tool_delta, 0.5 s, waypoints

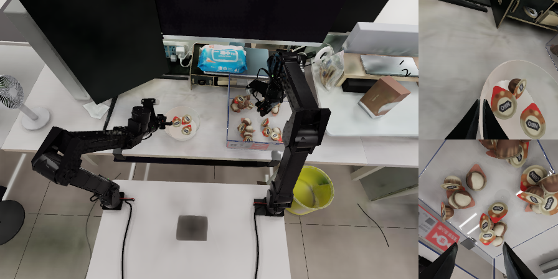R 247 754 519, -1 100 -7, 69 6 72, 53. L -178 833 529, 38 59 71, 92 -33 -22, 5. Camera 890, 2 89 46, 100 -2 0

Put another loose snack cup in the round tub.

R495530559496503499501 L500501500501500500495
